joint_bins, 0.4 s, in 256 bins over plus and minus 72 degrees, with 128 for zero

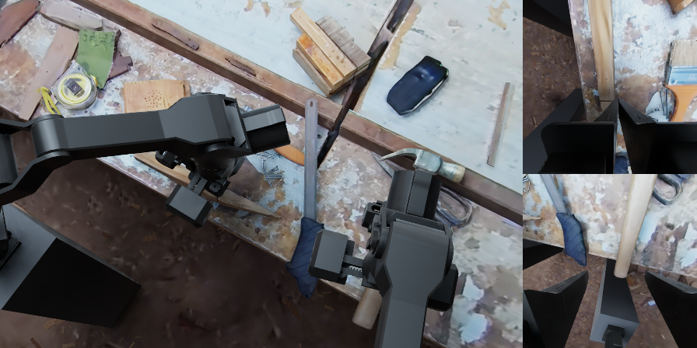R joints 18 95 80 -75 -1 0, 278 -215 133, 0 1 -100, 32 -95 -1, 68. L joints -40 116 90 -65 1 -133, 290 62 58, -1 0 -100, 100 5 -1, 0. Camera 105 -142 1040, 22 15 -96, 56 -83 0

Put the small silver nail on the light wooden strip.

128 128 128 128 128 128 202 129 121 113 135 128 124 0
